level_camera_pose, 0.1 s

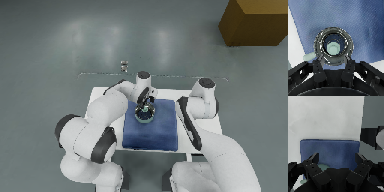R 276 853 411, 1 100 3, -3 3 -100, 85. L -2 961 539, 0 100 0, -28 0 -96, 48. Camera 1181, 0 84 54, 100 0 0
R569713353501600503497503400085 L500740385500600500472500404048

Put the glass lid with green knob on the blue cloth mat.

L501744385500600499472499404048
